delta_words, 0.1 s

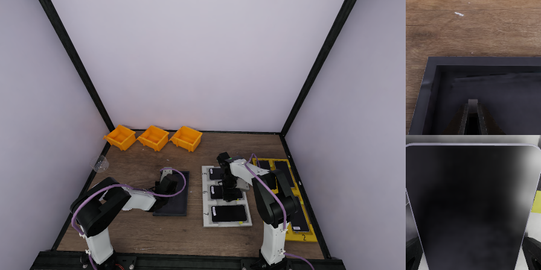R 136 841 397, 1 100 -2, 3 -2 -100, 87. L -172 840 459, -4 61 79, 100 2 3, 7. Camera 859, 1 73 69, 100 -1 0

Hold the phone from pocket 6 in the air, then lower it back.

R left 1 up 1 away 2 tipaway 0 open 1 L right 0 close 4
